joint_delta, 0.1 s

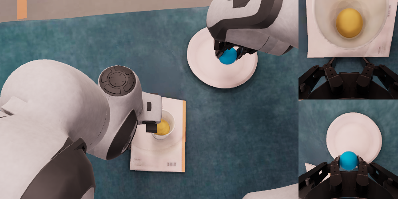R joints -12 6 9 -146 19 149 -55, 449 -260 94, 0 18 -98, -18 -97 -18, 40. L joints -41 10 5 -160 -6 170 25, 306 35 16, 0 -1 -100, -98 19 0, 69. Camera 23 21 983, 35 -5 -94, -15 -99 0

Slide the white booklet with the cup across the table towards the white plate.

R474555490537510498408460 L458522489536507486455501
